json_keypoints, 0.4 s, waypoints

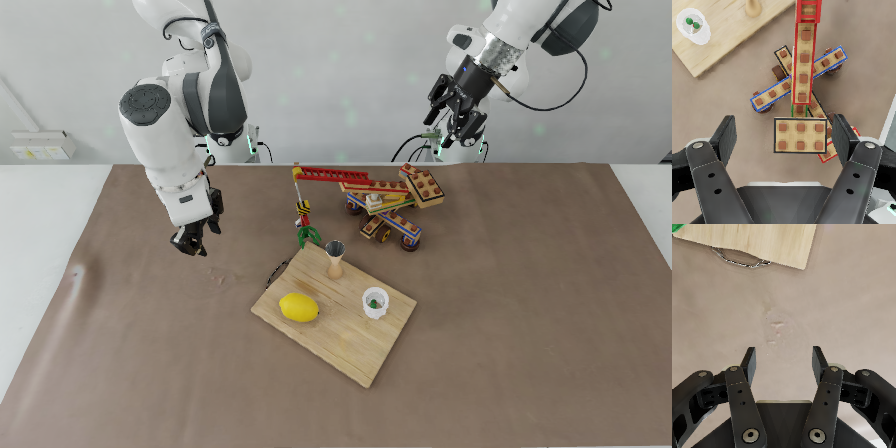R 590 -306 219, 0 0 -100, 94 -35 0, 56. L 402 174 340, 13 -38 -92, -94 -33 0, 74. Camera 1043 -50 897, -59 1 -81, 1 100 1
{"right": {"points": [590.4, -306.3, 339.2, 554.8, -293.1, 219.2, 625.7, -319.2, 219.1]}, "left": {"points": [386.4, 218.6, 450.5, 357.4, 158.2, 340.4, 446.3, 189.0, 340.3]}}

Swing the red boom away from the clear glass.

{"done": true}
